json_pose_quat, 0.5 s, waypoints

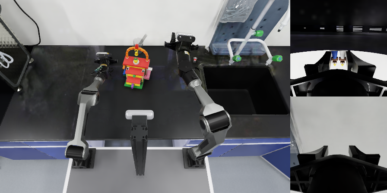R 503 -202 420, 100 -1 -5, 2 99 11, 49. L 723 239 51, 98 -2 -18, 2 100 -1, 31. Camera -199 -12 1038, 50 -2 -87, -1 -100 2
{"right": {"position": [0.503, -0.202, 0.420], "rotation": [0.688, 0.043, 0.724, 0.032], "gripper": 0.049}, "left": {"position": [0.723, 0.239, 0.051], "rotation": [0.640, 0.003, 0.768, -0.011], "gripper": 0.031}}

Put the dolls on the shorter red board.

{"left": {"position": [0.653, 0.185, 0.187], "rotation": [0.645, -0.044, 0.760, -0.062], "gripper": 0.000}}
